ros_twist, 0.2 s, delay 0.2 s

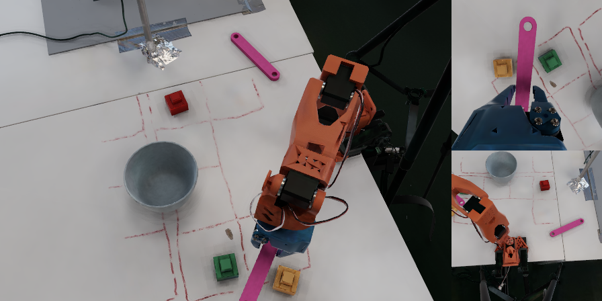R 160 169 81, 12 10 -99, 80 -60 4, 21. Camera 256 298 659, -13 -44 -89, -96 29 0

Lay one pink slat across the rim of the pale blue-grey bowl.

twist: {linear: {x: 0.086, y: -0.096, z: 0.025}, angular: {x: 0.04, y: -0.03, z: -0.67}}
gripper: {position: 0.000}
